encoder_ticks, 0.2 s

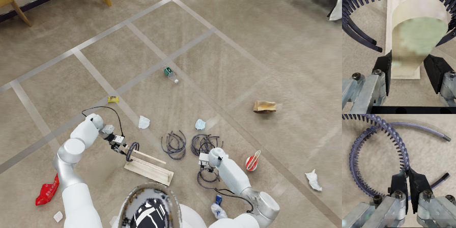R joints -31 48 -28 74 -20 -34 -58, 402 -306 39, 1 -2 -100, 98 -19 1, 5. L joints -14 -60 101 -35 -62 -34 74, 456 232 164, -33 -56 -76, -93 33 16, 38. Camera 57 -30 1510, 45 0 -89, 3 -100 2
1695,2590,1731,2888,1815,1659,1393,5,1892,1367,3198,1647,1345,1662,2890,38

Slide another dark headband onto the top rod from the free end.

1660,2520,1796,2966,1899,1720,1405,0,1892,1367,3198,1647,1345,1662,2890,0
